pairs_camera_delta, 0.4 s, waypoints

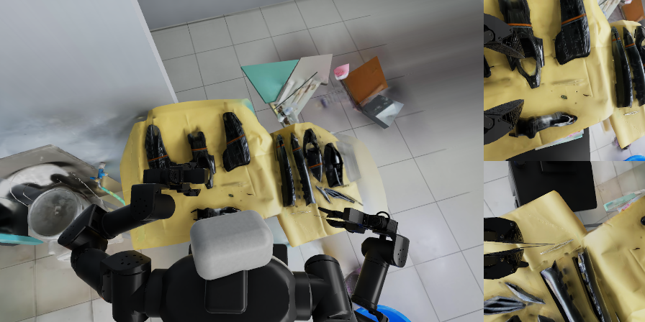R 368 243 1186, -50 9 86, 26 -93 25, 8. L -163 73 1075, 35 11 93, 1 99 -12, 66. Camera 1204, 0 -34 -94

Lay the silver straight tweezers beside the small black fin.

R: position x=+7 y=+9 z=+0 rotation rx=-0.6 ry=+0.1 rz=+0.5 grip=-8 | L: position x=+0 y=+0 z=+0 grip=+1
